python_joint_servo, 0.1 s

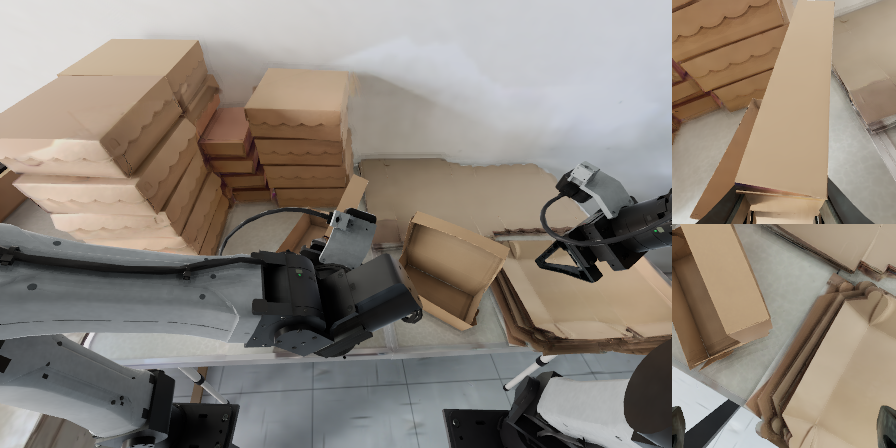R joints -39 71 70 -80 -28 -70, 216 -346 211, 40 28 -87, 56 -83 -1, 94. L joints -76 85 56 -32 -67 -38, 225 13 202, 94 4 -34, -8 -94 -33, 31. Camera -82 -12 572, 69 4 -72, 3 -100 -3
right.servo_j([-0.676, 1.239, 1.219, -1.400, -0.488, -1.225])
right.gripper.move(0.094)
left.servo_j([-1.318, 1.478, 0.981, -0.560, -1.165, -0.665])
left.gripper.move(0.031)

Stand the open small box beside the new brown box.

left.servo_j([-1.348, 1.535, 0.931, -0.557, -1.256, -0.765])
left.gripper.move(0.028)
